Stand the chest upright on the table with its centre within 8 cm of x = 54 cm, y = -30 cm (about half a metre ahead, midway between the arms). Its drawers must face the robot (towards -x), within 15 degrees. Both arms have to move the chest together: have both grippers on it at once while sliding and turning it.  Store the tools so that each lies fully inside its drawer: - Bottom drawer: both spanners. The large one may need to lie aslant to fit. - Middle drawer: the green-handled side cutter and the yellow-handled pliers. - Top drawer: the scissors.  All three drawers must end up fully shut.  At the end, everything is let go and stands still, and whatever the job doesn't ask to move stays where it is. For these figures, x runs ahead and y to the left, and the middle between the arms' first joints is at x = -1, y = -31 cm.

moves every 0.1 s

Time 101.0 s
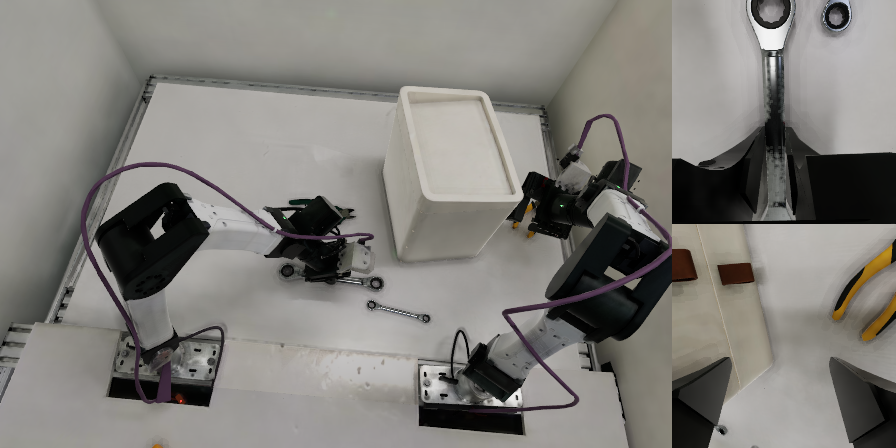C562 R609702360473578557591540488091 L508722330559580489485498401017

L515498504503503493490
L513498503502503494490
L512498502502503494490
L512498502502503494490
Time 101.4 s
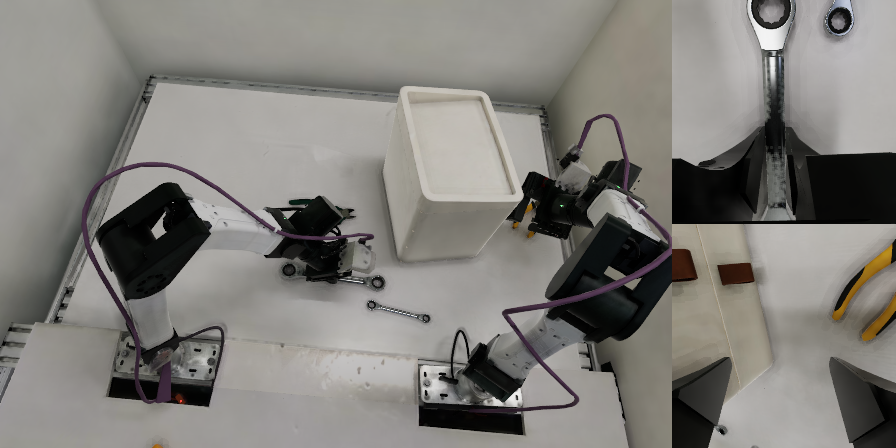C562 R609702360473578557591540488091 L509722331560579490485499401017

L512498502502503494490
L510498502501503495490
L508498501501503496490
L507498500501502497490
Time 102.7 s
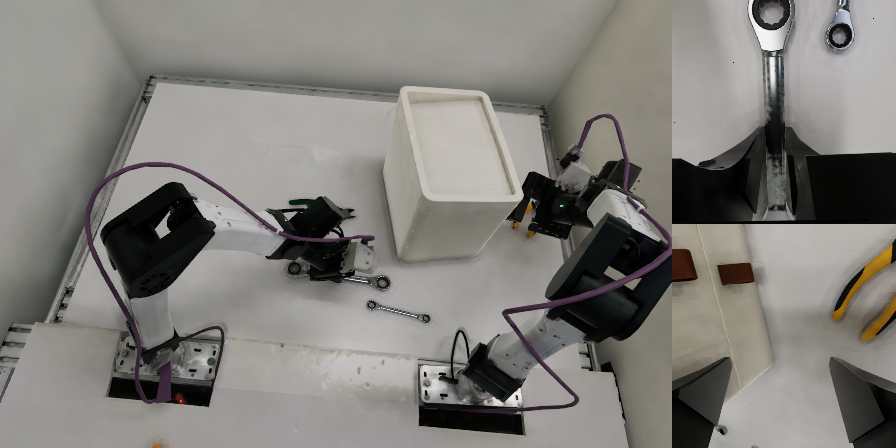C562 R609702360473578557591540488091 L512722331564576489483501401017

hold
hold
R501474506505500496464 L500499500500500500521
R502448512510500492464 L500499500500500500521
R504423518514500488474 L496487501501500498519
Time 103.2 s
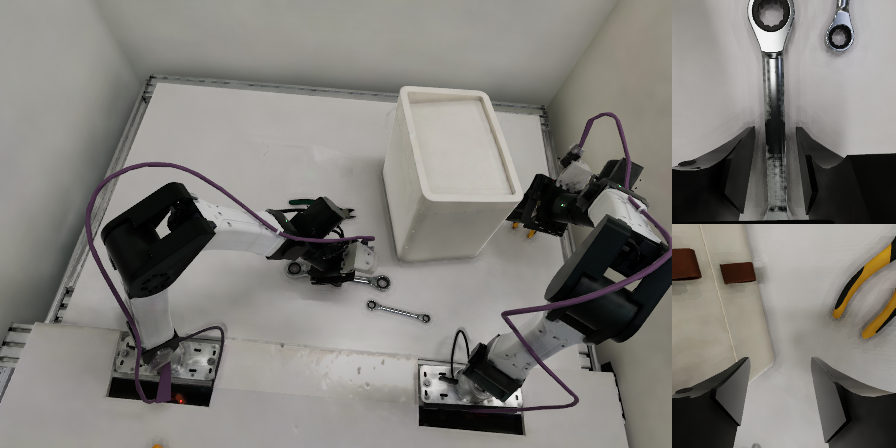C562 R609699360475578558591539488056 L512722331564576489482501402036

R506402524519500485500 L492476501502500496500
R502397525520499484500 L491459502503498493500
R497405521518499486500 L492443503504495489500
R487416518517499487500 L503432504504489484500
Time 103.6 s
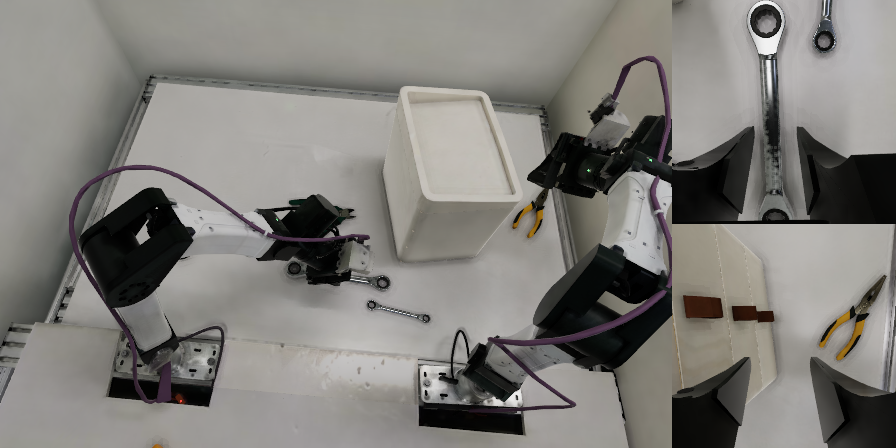C562 R612670368487567573597524495055 L511714330569572491482505402037

R479422517518499487500 L509432504502483481500
R465425518521498485500 L520437501499476478500
R456423520525497484500 L529440501498470476500
R455428524527498483500 L537438502499466473463
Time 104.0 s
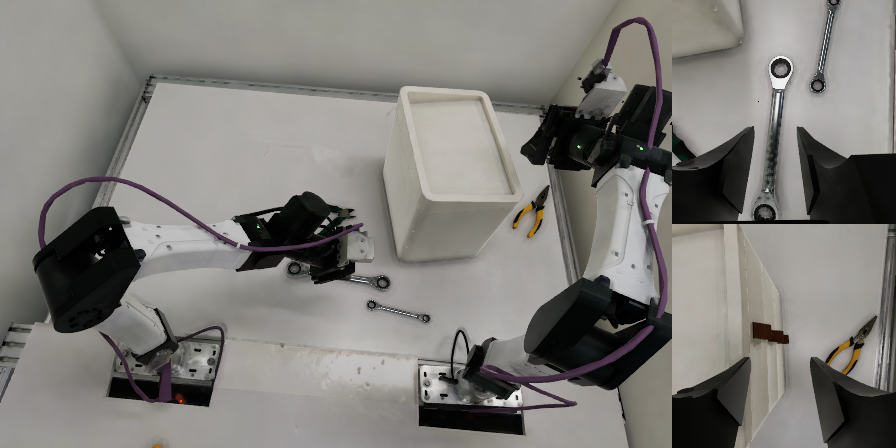C562 R600652373490558581599512504055 L517698327581559502498507400031

R458436527528498484500 L540433507500462471463
R470460527522501488500 L540428513503459469476
R479482527516502492500 L538425517505457468500
R491502525509504496500 L536422519507457467500
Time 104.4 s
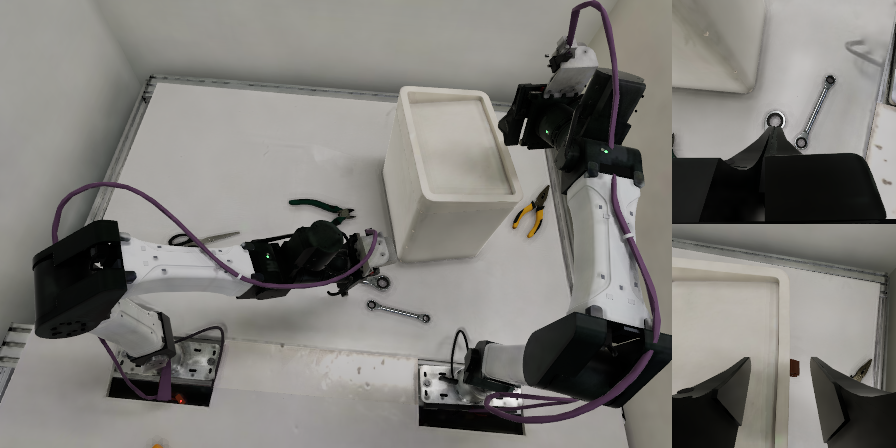C562 R588644379491545589600500510055 L529686321588541525525506403000

R497510524505504498500 L536418522509456466500
R501510522504504499500 L536421527509457467500
R500509520503503499500 L533429530509459470500
R499504515503502499500 L524444534506465476500
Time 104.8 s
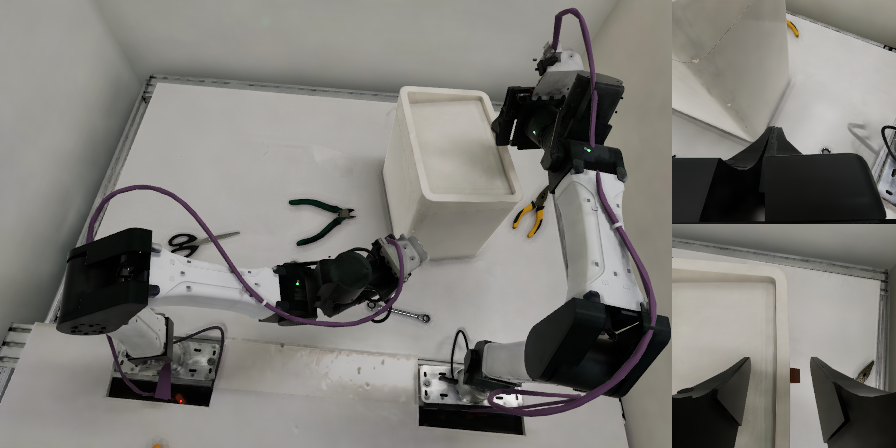C562 R588649383494547588600499507055 L544672321584518552552507415000

R498496511505501499500 L517453535505470480500
R499493510505501500500 L508464533503478485500
R499493509505501500500 L504471528502484488500
R498493508505501500500 L500476521501489491500
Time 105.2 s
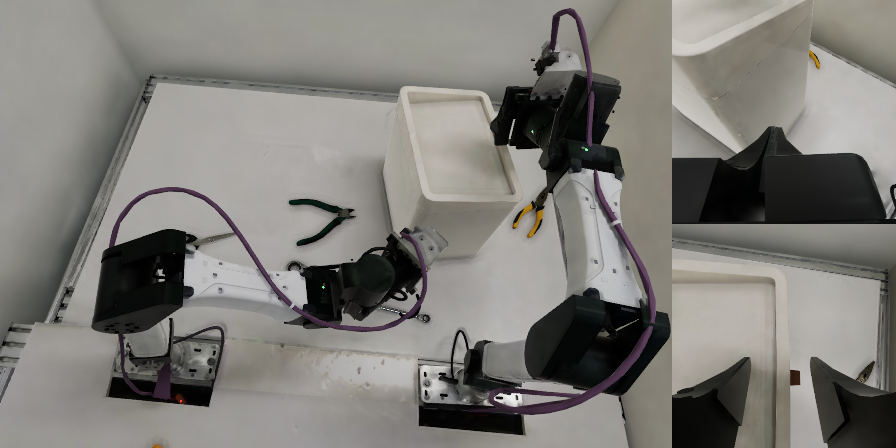C562 R588649383494546588600499507055 L550668326576509564564505423000

R499493508505501500500 L498478517500491492500
R498494507504500499500 L496478516500492493500
R499496505 L495479516500492493500
R499498503 L495479515500492493500
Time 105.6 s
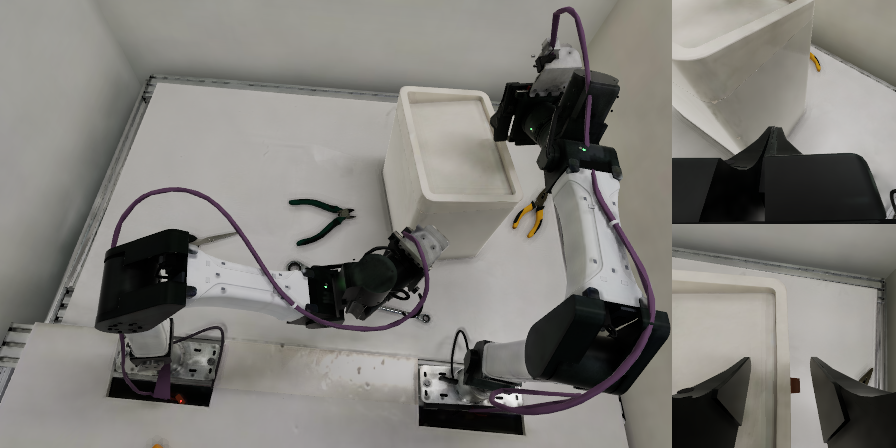C562 R588648385495543590600498507055 L550667327576508565565504424000

L495480515500492493500
L496481512500493494500
L496487510500495495500
L496492506500497497500
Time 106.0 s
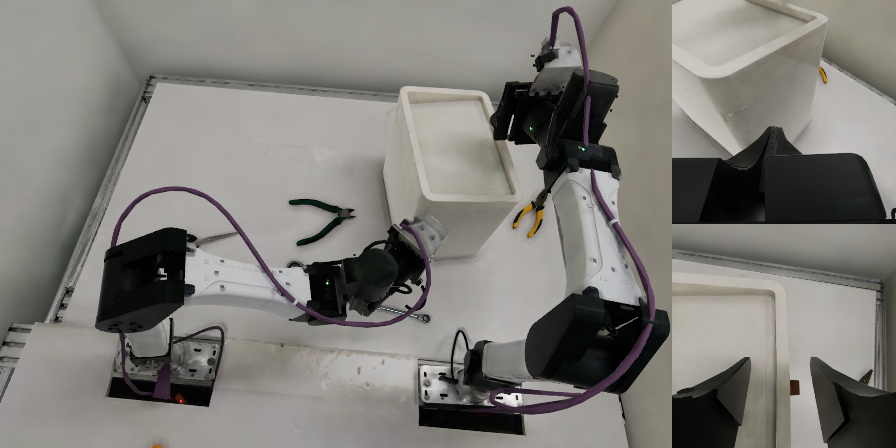C562 R588647386495542590600497506055 L550663330572505569569502427000

L498496502
L499498499
L500498498
L500499498
L500499498
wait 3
